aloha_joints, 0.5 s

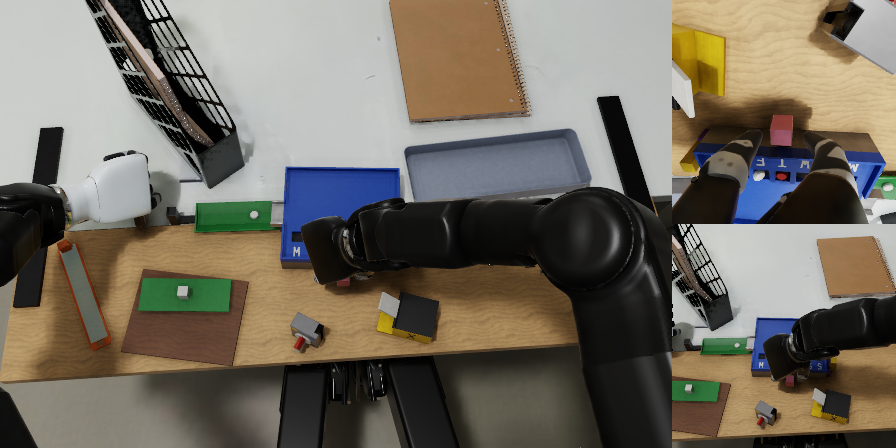R joints -98 -8 122 20 -16 -9 12, 439 41 38, 21 -8 -97, 2 100 -8, 34, tips 8 45 211, 14 93 203, -3 54 137, -25 64 135, -47 75 135. L joints -78 51 -124 41 60 -2 47, 562 354 44, 35 7 -94, 30 -95 4, 30, tips 7 50 190, 16 132 185, 25 88 133, 47 95 126, 69 106 120. Camera 119 51 891, 42 0 -91, -1 -100 0
[-1.362, 0.892, -2.159, 0.724, 1.047, -0.031, 0.812, 0.31, 0.007, 0.050, 0.190, 0.016, 0.132, 0.185, 0.025, 0.088, 0.133, 0.047, 0.095, 0.126, 0.069, 0.106, 0.120, -1.703, -0.145, 2.124, 0.345, -0.275, -0.155, 0.212, 0.35, 0.008, 0.045, 0.211, 0.014, 0.093, 0.203, -0.003, 0.054, 0.137, -0.025, 0.064, 0.135, -0.047, 0.075, 0.135]

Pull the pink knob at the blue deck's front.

[-1.404, 1.024, -2.082, 0.349, 0.771, -0.055, 0.472, 0.39, 0.007, 0.050, 0.190, 0.016, 0.132, 0.185, 0.025, 0.088, 0.133, 0.047, 0.095, 0.126, 0.069, 0.106, 0.120, -1.691, -0.136, 2.136, 0.357, -0.279, -0.160, 0.210, 0.00, 0.006, 0.054, 0.210, 0.013, 0.088, 0.202, -0.003, 0.054, 0.137, -0.025, 0.064, 0.135, -0.047, 0.075, 0.135]
